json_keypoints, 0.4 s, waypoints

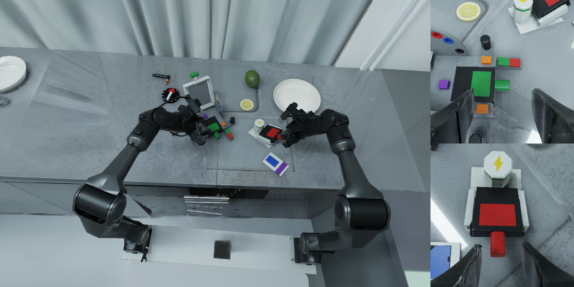R 358 -204 98, 33 34 -88, 81 -58 8, 33. L 339 86 138, 39 -58 -71, -84 -55 0, 46. Camera -115 28 873, 47 2 -88, 6 -100 1
{"right": {"points": [317.7, -244.4, 204.0, 336.4, -188.4, 96.2, 379.4, -219.5, 100.7]}, "left": {"points": [293.1, 156.4, 223.3, 311.8, 68.1, 137.6, 367.1, 104.4, 137.9]}}

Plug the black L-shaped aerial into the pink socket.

{"right": {"points": [317.7, -244.3, 204.1, 335.9, -188.1, 96.2, 379.8, -219.9, 100.7]}, "left": {"points": [292.7, 230.7, 225.0, 330.9, 155.9, 134.1, 371.2, 200.7, 134.1]}}
